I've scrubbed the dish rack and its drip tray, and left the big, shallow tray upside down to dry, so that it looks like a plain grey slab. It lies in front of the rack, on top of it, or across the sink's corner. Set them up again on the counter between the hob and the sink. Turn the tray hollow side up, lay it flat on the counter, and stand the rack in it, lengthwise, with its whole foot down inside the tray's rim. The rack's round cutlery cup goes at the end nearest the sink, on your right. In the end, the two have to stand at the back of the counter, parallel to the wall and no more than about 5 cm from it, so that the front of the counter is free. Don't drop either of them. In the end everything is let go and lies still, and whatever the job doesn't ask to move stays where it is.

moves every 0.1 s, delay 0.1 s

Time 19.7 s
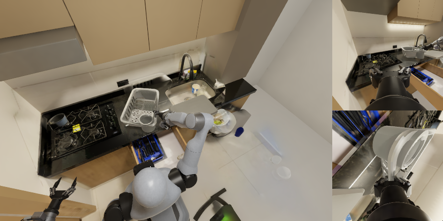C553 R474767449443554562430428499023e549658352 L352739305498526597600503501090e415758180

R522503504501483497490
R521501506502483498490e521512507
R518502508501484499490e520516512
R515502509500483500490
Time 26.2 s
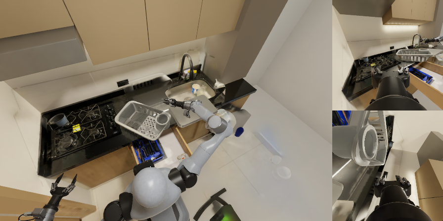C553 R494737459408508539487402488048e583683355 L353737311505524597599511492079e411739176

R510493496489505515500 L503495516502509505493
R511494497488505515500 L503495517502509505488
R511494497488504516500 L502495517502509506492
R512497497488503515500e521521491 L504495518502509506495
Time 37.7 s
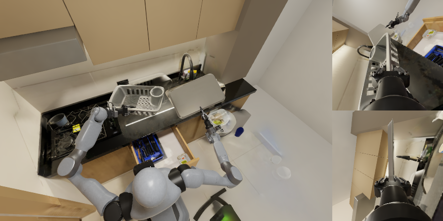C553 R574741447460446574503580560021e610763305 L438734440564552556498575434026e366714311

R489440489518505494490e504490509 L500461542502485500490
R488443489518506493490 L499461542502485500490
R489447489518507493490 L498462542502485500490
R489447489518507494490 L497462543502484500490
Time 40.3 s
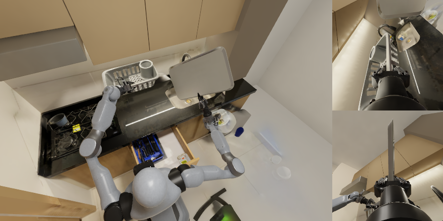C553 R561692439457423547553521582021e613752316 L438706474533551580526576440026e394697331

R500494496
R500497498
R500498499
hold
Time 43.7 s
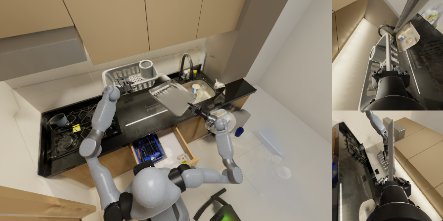C553 R540722435418486556535411529021e610761309 L438706474533551580526576440026e394697331

R492532511497503488490
R492532510497503488490
R489530510497503489490
R486530512496503489490
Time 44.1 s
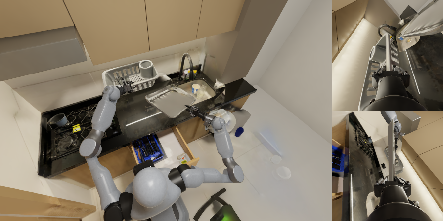C553 R538734439420501560522407531021e611759310 L438706474533551580526576440026e394697331

R487527510497502490490e505482506
R483523511498502492490e505480508
R478523514498503492490
R477520512498503493490
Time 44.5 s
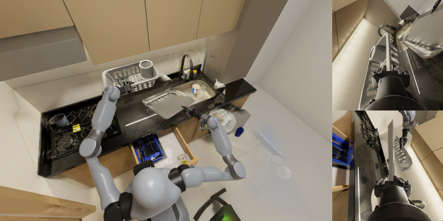C553 R532744445424515563510406534021e613752313 L438706474533551580526576440026e394697331

R475516512499503494490
R472514514500503495490
R468514514500503495490
R468514515499503496490e499469525
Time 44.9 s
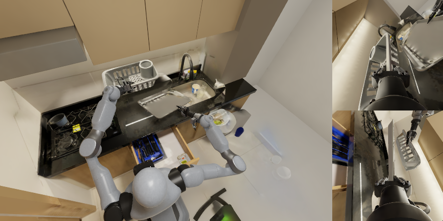C553 R522750451429521567504406534021e613745320 L438706474533551580526576440026e394697331

R468512514499503496490e497467528
R468513514500503496490
R479507509501502498490
R480510509500502497490
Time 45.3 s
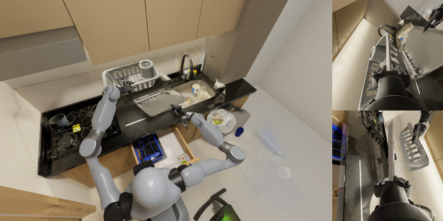C553 R509754457433525570500406534021e611732333 L438706474533551580526576440026e394697331

R476510515500504497490
R468511515500503496490
R481509509499502497490
R482509510500503497490
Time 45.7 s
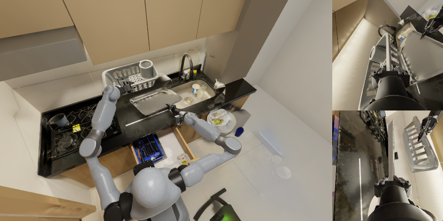C553 R498758462437528572497406534021e606723344 L438706474533551580526576440026e394697331

R477510516500504497490
R468512515500503496490
R483508512501503497490e485494521
R483509512501502497490e484498520
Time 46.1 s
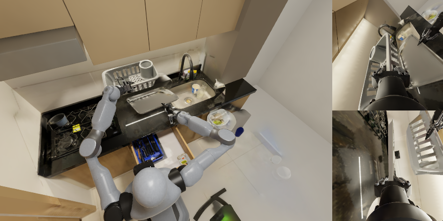C553 R488761468442531575495406534021e598716355 L438706474533551580526576440026e394697331

R478509517500504497490
R469507517501504496490
R481503512501502498490
R482505512501502498490
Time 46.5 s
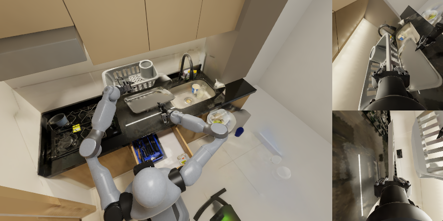C553 R479765473446533577492407535021e588713365 L438706474533551580526576440026e394697331

R478507518501505497490
R468508517501504496490
R481504513501502497490e479502516
R483504514501503497490e479505515
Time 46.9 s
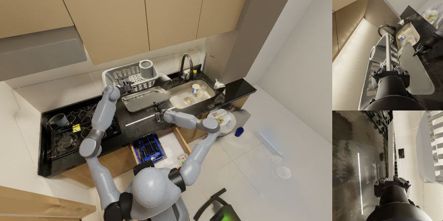C553 R469768478451536580489407535021e577711374 L438706474533551580526576440026e394697331

R478506518501505497490
R468507517501503497490
R482504513501502498490
R488503514501503498490
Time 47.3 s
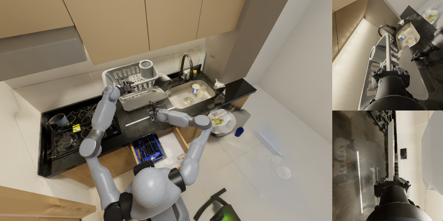C553 R459771483456538582487407535021e566712381 L438706474533551580526576440026e394697331

R486504514501504498490
R481503511501503498490
R487502511501502498490
R494500509
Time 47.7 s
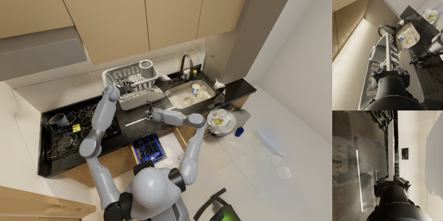C553 R453773487460539583485408536021e557712384 L438706474533551580526576440026e394697331

R496501508501502499490e487493503
R495501507e485492503
R495499507
R498499507
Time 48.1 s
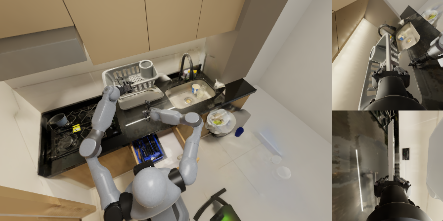C553 R450774489462539584485408536021e552711386 L438706474533551580526576440026e394697331

R498500506501502499490
R497501505e488493501
R497500505e488491501
R499498506
